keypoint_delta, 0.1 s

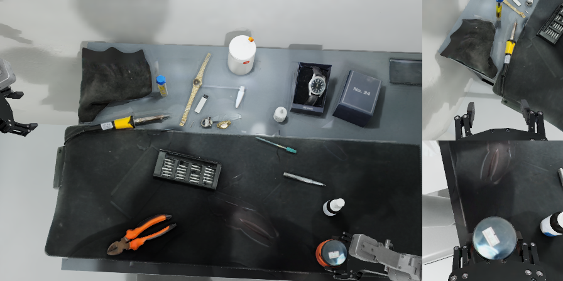R 277 1157 49, -68 70 20, 29 1 96, 61. L -391 1007 333, 51 82 27, 47 0 -88, 70. Camera 1208, 0 97 26, 100 0 0

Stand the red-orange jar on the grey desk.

R501478502503499512496498491 L500500500502500496498500504
